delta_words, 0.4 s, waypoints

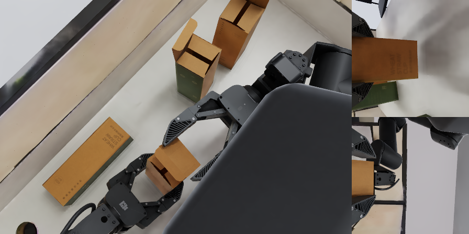R 2 576 42, -75 -14 -65, -65 -1 76, 65. L -16 741 28, 63 57 53, -64 0 76, 66. Camera 856, 0 98 19, 100 0 0

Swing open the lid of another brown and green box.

R right 14 up 4 away 13 tipnear 9 tipleft 10 close 5 L left 2 down 1 tipaway 0 close 11
